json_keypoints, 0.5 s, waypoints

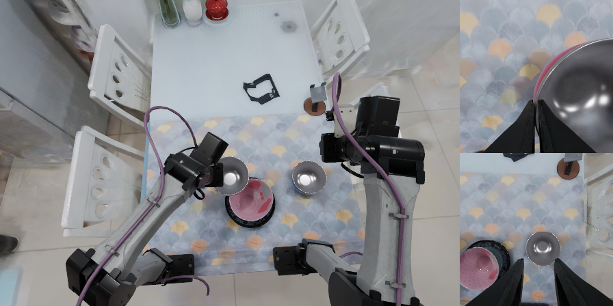R 282 -271 310, 46 1 -89, 2 -100 0, 30. L 256 54 185, 23 -10 -97, -10 -99 8, 4. Camera 55 -5 885, 36 -1 -93, -7 -100 -2
{"right": {"points": [227.0, -272.4, 416.3, 281.6, -246.2, 309.7, 282.4, -296.0, 309.5]}, "left": {"points": [227.5, 66.4, 300.6, 254.4, 42.6, 185.5, 256.7, 65.9, 183.6]}}

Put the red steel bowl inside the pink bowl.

{"right": {"points": [226.9, -272.2, 416.3, 281.6, -246.0, 309.8, 282.3, -295.8, 309.6]}, "left": {"points": [179.4, 6.6, 293.1, 204.2, -17.2, 177.7, 207.6, 2.4, 176.1]}}
